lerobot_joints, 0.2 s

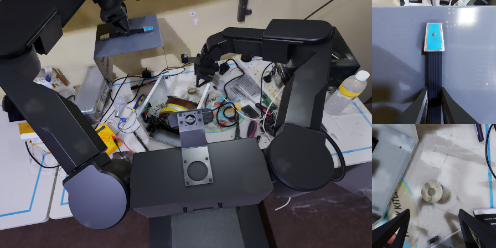R joints -96 28 107 -79 -88 38 49, 600 -56 70, 2 41 -91, 100 -3 0, 70. L joints 126 -28 -122 59 135 -60 -90, 614 169 322, 1 -22 -97, -100 -9 1, 18. Torso joints 163. Base. Camera -27 1 697, 54 2 -84, -10 -99 -9
{"right_j1.pos": -96.4, "right_j2.pos": 28.4, "right_j3.pos": 107.1, "right_j4.pos": -79.0, "right_j5.pos": -87.9, "right_j6.pos": 38.2, "right_j7.pos": 49.2, "right_grip.pos": 70, "left_j1.pos": 126.0, "left_j2.pos": -27.7, "left_j3.pos": -122.1, "left_j4.pos": 59.3, "left_j5.pos": 134.6, "left_j6.pos": -60.1, "left_j7.pos": -89.5, "left_grip.pos": 18, "t1.pos": 163.4, "forward.pos": 0.0, "left.pos": 0.0, "turn_left.pos": 0.0}

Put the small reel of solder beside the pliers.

{"right_j1.pos": -96.2, "right_j2.pos": 28.4, "right_j3.pos": 106.9, "right_j4.pos": -79.0, "right_j5.pos": -87.8, "right_j6.pos": 38.2, "right_j7.pos": 49.2, "right_grip.pos": 70, "left_j1.pos": 126.0, "left_j2.pos": -27.7, "left_j3.pos": -122.1, "left_j4.pos": 59.3, "left_j5.pos": 134.6, "left_j6.pos": -60.1, "left_j7.pos": -89.5, "left_grip.pos": 0, "t1.pos": 163.4, "forward.pos": -0.1, "left.pos": 0.1, "turn_left.pos": 0.0}
